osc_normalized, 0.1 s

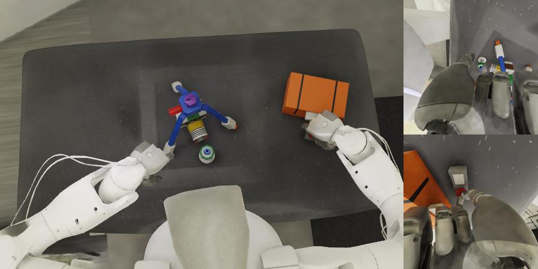R 413 -365 33, 9 -4 -99, -92 -39 -7, 0, tips -41 -94 187, -39 -97 187, -23 -77 97, -4 -81 91, 15 -88 82. L 324 120 174, -3 -4 -100, 88 -47 -1, 32, tips -45 77 197, -43 117 197, -21 75 100, -1 76 94, 18 83 84. Camera 75 26 1538, 24 -2 -97, -10 -100 0

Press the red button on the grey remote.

[-0.003, 0.000, 0.034, 0.000, 0.000, 0.000, 1.00, 0.000, 0.000, 0.000, 0.000, 0.000, 0.000, 0.000, 0.000, 0.000, 0.000, 0.000, 0.000, 0.000, 0.000, 0.000, 0.000, 0.000, 0.000, 0.000, 0.000, 0.000, 0.31, 0.000, 0.000, 0.000, 0.000, 0.000, 0.000, 0.000, 0.000, 0.000, 0.000, 0.000, 0.000, 0.000, 0.000, 0.000]
